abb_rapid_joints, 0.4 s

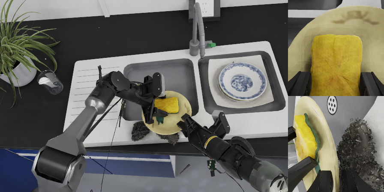R joints 44 90 -46 -1 -5 93, 302 1 136, 60 58 -55, -38 -40 -83, 5. L joints -15 110 -87 -39 63 86, 379 69 141, 8 -59 -80, -100 -8 -4, 45. Camera 19 -8 855, 48 17 -86, 7 -98 -16
T_ROB_R: MoveAbsJ [44.5,89.5,-45.6,-1.2,-4.8,92.7], vmax, fine, tool0;
T_ROB_R: g_MoveTo 5.3;
T_ROB_L: MoveAbsJ [-15.4,109.5,-86.7,-38.6,62.7,85.5], vmax, fine, tool0;
T_ROB_L: g_MoveTo 44.9;

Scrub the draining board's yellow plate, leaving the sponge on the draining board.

T_ROB_R: MoveAbsJ [44.8,89.4,-45.6,0.2,-6.2,91.4], vmax, fine, tool0;
T_ROB_R: g_MoveTo 0.0;
T_ROB_L: MoveAbsJ [-13.6,102.5,-76.5,-39.2,64.2,87.1], vmax, fine, tool0;
T_ROB_L: g_MoveTo 40.4;
